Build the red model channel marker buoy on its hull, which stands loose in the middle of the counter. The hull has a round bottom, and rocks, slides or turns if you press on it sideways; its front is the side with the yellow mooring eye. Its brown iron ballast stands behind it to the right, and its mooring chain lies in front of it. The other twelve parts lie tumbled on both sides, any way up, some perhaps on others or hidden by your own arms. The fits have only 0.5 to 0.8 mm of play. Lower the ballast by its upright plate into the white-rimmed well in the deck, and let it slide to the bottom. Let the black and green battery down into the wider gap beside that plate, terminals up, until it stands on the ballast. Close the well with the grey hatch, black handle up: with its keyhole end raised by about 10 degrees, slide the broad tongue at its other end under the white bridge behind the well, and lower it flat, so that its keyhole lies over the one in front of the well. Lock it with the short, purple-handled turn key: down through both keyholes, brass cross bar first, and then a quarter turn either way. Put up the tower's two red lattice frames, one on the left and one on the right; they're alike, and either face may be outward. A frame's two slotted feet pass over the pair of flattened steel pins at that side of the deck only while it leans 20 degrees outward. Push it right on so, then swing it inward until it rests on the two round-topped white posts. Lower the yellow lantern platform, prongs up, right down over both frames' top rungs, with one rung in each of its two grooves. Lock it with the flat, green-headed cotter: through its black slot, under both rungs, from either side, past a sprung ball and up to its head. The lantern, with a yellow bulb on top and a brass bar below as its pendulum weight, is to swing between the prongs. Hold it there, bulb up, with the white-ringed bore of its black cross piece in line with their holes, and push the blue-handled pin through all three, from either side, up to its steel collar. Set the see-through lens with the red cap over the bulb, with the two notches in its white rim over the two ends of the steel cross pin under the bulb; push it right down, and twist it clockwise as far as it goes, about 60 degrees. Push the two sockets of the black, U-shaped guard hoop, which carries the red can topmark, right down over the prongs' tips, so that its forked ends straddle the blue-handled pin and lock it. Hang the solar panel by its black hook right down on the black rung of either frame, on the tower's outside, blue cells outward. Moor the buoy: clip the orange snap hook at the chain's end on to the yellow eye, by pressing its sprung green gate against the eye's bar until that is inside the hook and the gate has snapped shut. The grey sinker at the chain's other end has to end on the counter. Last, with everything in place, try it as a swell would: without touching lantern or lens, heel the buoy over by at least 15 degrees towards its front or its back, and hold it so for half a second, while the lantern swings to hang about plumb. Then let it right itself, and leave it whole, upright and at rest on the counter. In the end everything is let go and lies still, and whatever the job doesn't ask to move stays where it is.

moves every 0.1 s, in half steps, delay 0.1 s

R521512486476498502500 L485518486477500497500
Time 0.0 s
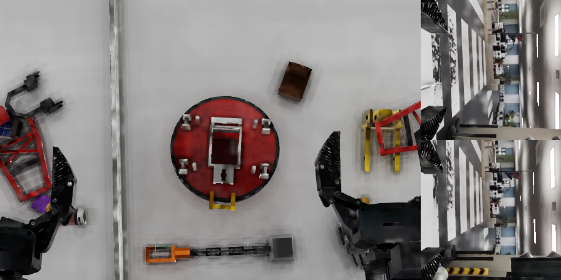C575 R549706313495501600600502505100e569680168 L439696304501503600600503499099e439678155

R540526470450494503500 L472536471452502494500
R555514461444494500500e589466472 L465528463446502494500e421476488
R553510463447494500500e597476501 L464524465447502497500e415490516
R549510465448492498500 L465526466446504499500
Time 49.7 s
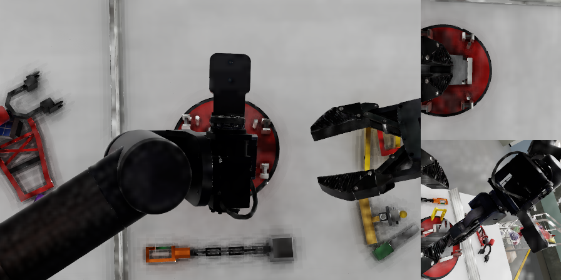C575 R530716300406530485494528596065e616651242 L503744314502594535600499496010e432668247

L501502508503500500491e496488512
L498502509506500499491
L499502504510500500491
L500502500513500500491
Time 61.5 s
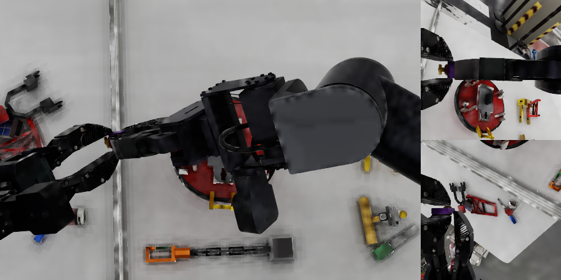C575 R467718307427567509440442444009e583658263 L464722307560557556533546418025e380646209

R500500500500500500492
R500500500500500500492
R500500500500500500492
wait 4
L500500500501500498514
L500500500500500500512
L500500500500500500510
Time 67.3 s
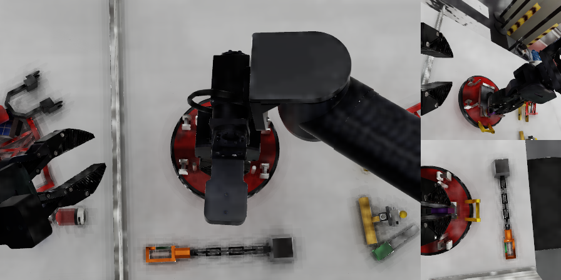C575 R502743302499599489400499505009e569658266 L459717303560557556533546418036e377640205

R500510497
R500510497
R500500500
hold
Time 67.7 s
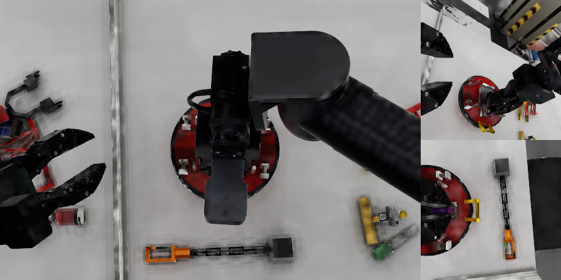C575 R502743302499599488400499505009e569658266 L459717303560557556533546418036e377640205

R500498500
hold
R501496498
R502492497
R501496496
R501502496
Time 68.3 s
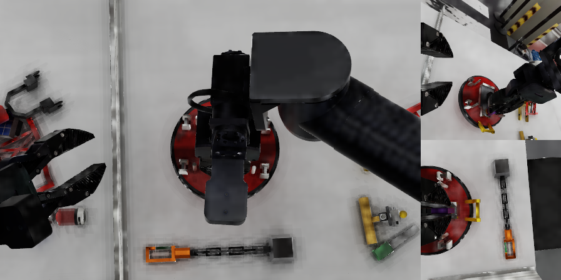C575 R502742302499599489400499505009e569658266 L459717303560557556533546418036e377640205

R502506497
R501510496
R501512496
R501512496
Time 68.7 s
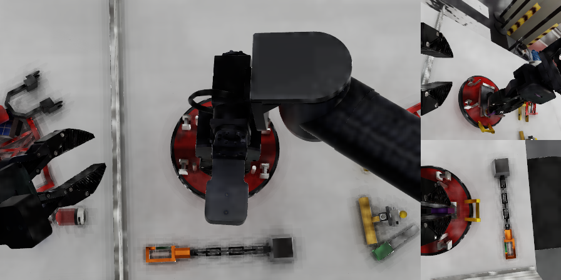C575 R502743302498599489400499505009e569658266 L459717303560557556533546418036e377640205

R500508497
R500500500
hold
hold
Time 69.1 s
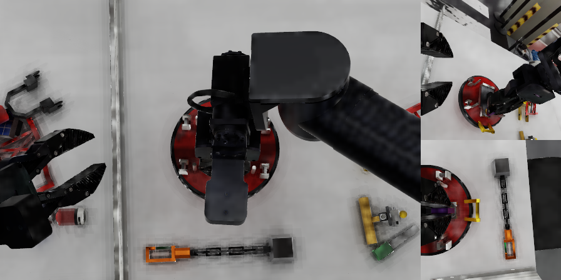C575 R502743302498599488400499505009e569658266 L459717303560557556533546418036e377640205

hold
R500496497
R498492496
R498496496
R498502496
R498504496
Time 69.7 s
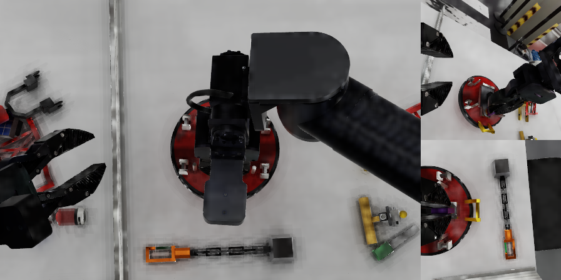C575 R502743302499599489400500505009e569658266 L459717303560557556533546418036e377640205

R498508496
R498508496
R500510497
R500510497
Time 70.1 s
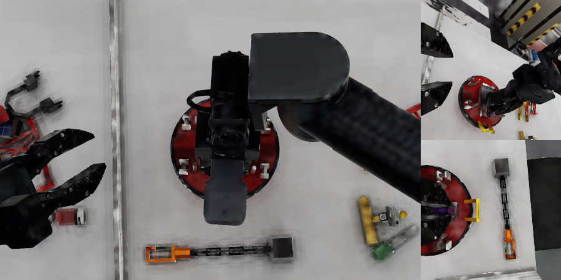C575 R502743302499599488400499505009e569658266 L459717303560557556533546418036e377640205

R500500500
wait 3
R501496498
R501492498
R500496497
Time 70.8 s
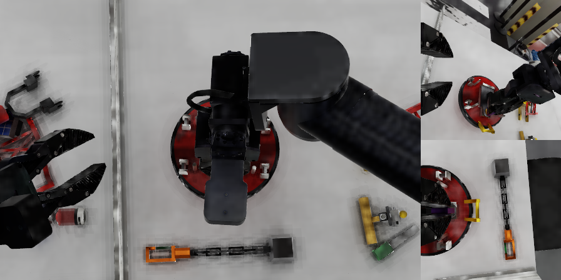C575 R502743302499599489400499505009e569658266 L459717303560557556533546418036e377640205

R500502497
R500506497
R500508497
R500508497
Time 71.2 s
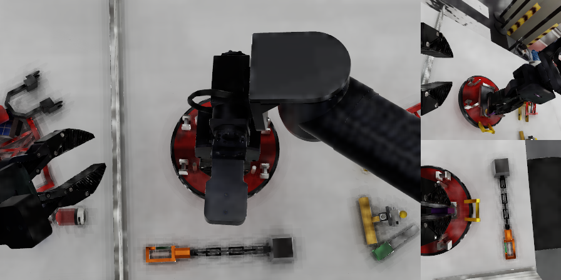C575 R502743302499599488400499505009e569658266 L459717303560557556533546418036e377640205

R500510497
R500510497
R500500500
hold
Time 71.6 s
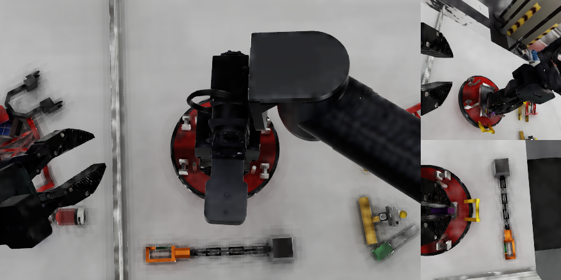C575 R502743302499599488400499504009e569658266 L459717303560557556533546418036e377640205

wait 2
R500498497
R501494496
R501496496
R499498494498498499492
R499504494
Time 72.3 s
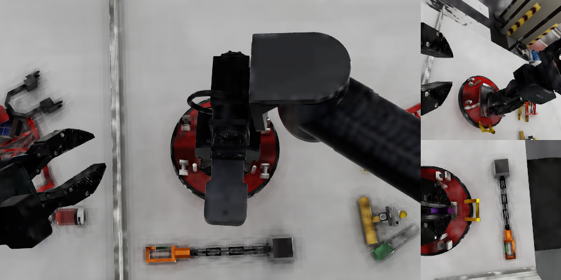C575 R502743302499599489400500505009e569658266 L459717303560557556533546418036e377640205

R499506494
R501508496
R500510497
R500510497
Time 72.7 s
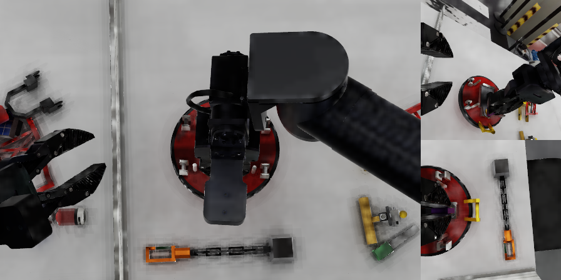C575 R502743302499599488400500504009e568658266 L459717303560557556533546418036e377640205

R501508496
R500500500
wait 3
R501498498
R501494496
R501494496
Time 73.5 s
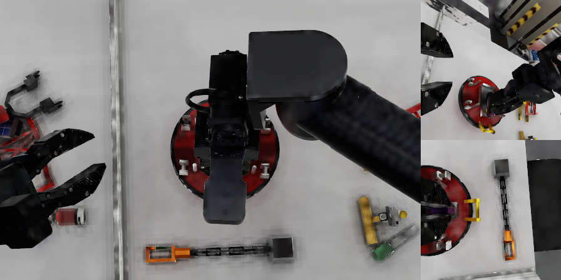C575 R502743302500599488400500505009e568658266 L459717303560557556533546418036e377640205

R501494496
R501498496
R501498496
R501498496
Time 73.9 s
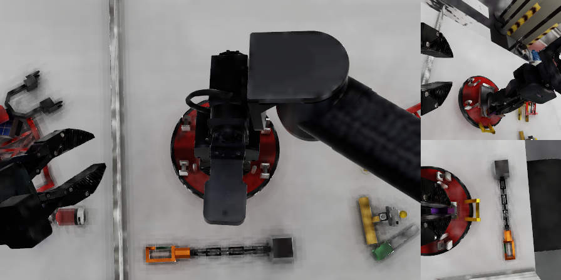C575 R502742302499599488400500504009e568658266 L459717303560557556533546418036e377640205

R501500496
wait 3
R500504497
R500506497
R500506500
R500506500
R500504500
R500504500
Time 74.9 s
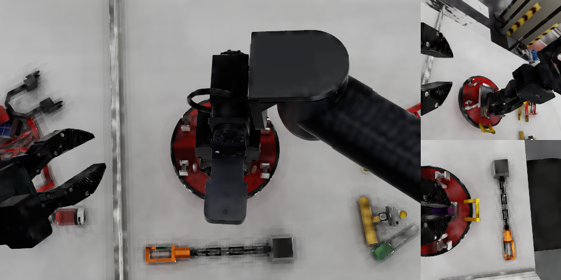C575 R502743302499599488400500505009e568658266 L459717303560557556533546418036e377640205

hold
R500502500
R500500500
R500498500
hold
R500502500
R500504500
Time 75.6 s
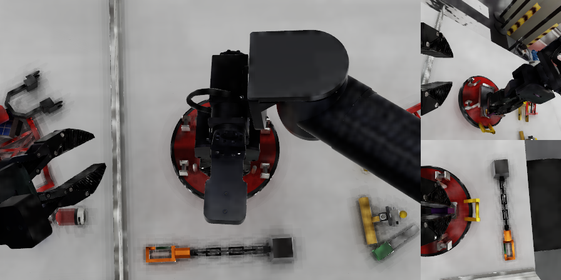C575 R502743302499599488400500504009e568658266 L459717303560557556533546418036e377640205

R500508500
R500506500
R501502498
R500498500
R498496499
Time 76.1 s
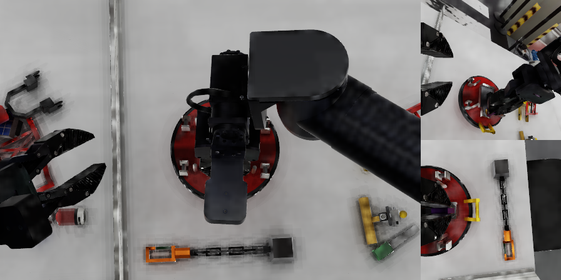C575 R502743302499599488400500504009e568658266 L459717303560557556533546418036e377640205

R498500499
R499504502
R499506502
R499506502
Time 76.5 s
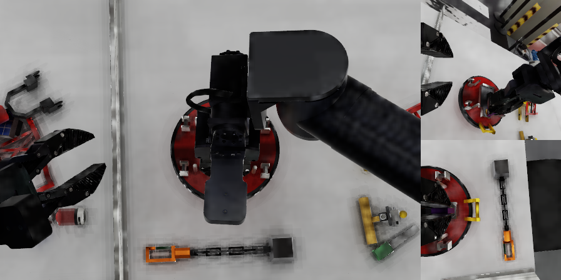C575 R502743302500599488400500504009e568658266 L459717303560557556533546418036e377640205

R500500503
R500496503
R502494501
R502496501
R502502501
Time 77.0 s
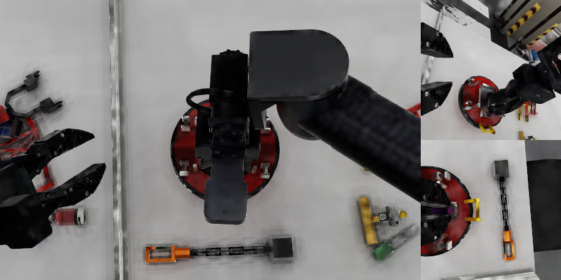C575 R502743302499599488400500504009e568658266 L459717303560557556533546418036e377640205

R503506500
R501508498
R501508498
R501506498
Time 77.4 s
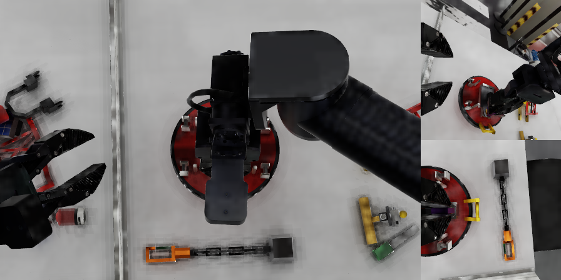C575 R502743302499599488400500504009e568658266 L459717303560557556533546418036e377640205

R500504497
R500502497
R500500497
R497498498
R497500498
R497504498
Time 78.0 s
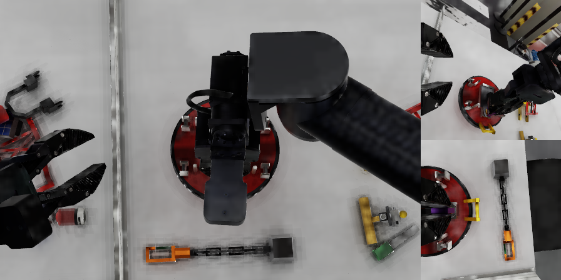C575 R502743302500599488400500505009e568658266 L459717303560557556533546418036e377640205

R496506499
R497506500
R496500502
R496496502
R496494502
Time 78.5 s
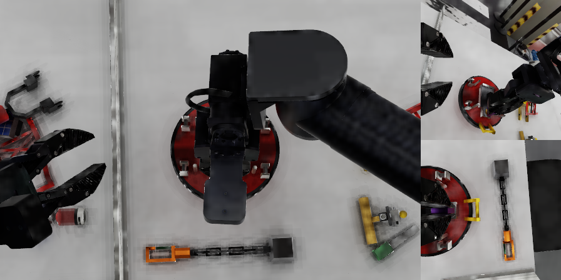C575 R502743302500599488400500504009e568658266 L459717303560557556533546418036e377640205

R498494503
R498498503
R498502503
R499504504
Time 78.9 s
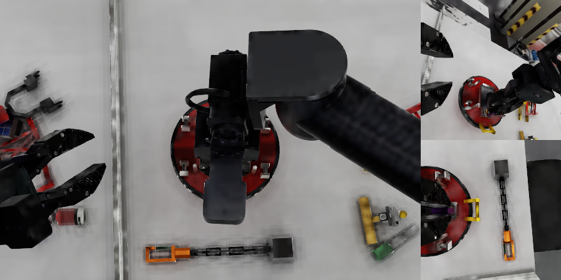C575 R502743302500599487400500504009e568658266 L459717303560557556533546418036e377640205

R499504504
R501500506
R502496504
R502494504
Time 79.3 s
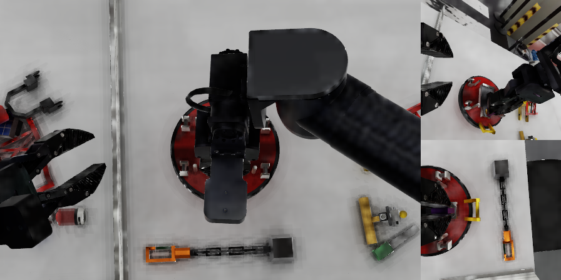C575 R502743302500599487400500504009e568658267 L459717303560557556533546418036e377640205

R502496504
R503500502
R503504502
R504508501
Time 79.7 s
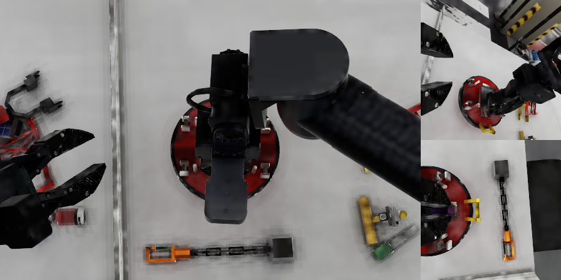C575 R502743302499599488400500504009e568658267 L459717303560557556533546418036e377640205

R503508500
R503504500
R503502500
R501500498
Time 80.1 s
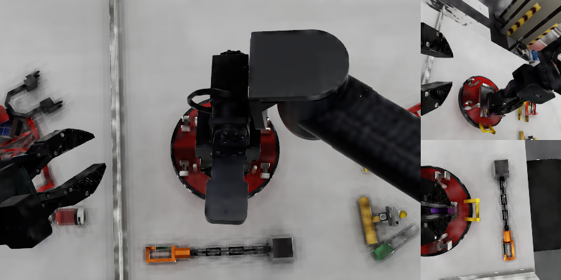C575 R502743302499599488400500504009e568658266 L459717303560557556533546418036e377640205

hold
R502502497
R500506497
R500508497
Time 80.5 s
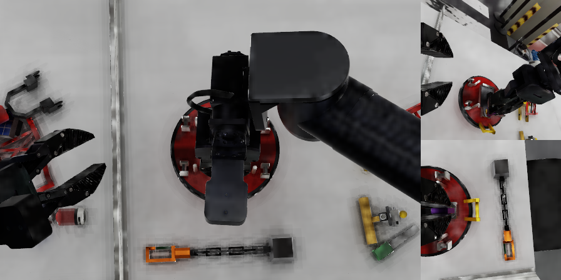C575 R502743302499599488400500504009e568658266 L459717303560557556533546418036e377640205

R500508497
R500504497
R497500498
R497496498
R497496498
